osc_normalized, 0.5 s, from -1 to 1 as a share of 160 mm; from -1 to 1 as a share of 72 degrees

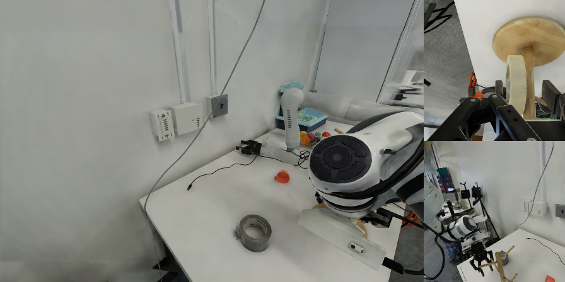R 465 -5 166, -7 -65 -75, 100 0 -10, 49. Camera 441 470 560, 70 -55 -45, -64 -77 -5

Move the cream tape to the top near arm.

[-0.005, -0.007, -0.004, 0.000, 0.004, 0.002, -0.16]
